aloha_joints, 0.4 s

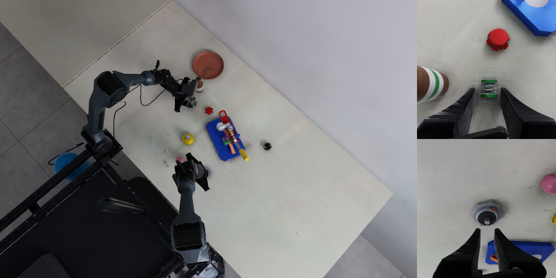R joints 54 99 -55 -18 47 -100, 227 -81 73, 25 -7 -97, 26 97 0, 20. L joints -1 122 -66 -50 34 97, 417 200 18, 27 -43 -86, -85 -53 0, 37. Camera 105 -255 1337, 18 20 -96, 73 -68 0
[-0.011, 2.129, -1.159, -0.866, 0.597, 1.692, 0.37, 0.937, 1.734, -0.957, -0.314, 0.813, -1.737, 0.20]

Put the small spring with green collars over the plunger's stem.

[-0.011, 2.128, -1.154, -0.877, 0.593, 1.704, 0.00, 0.937, 1.734, -0.957, -0.314, 0.813, -1.737, 0.19]
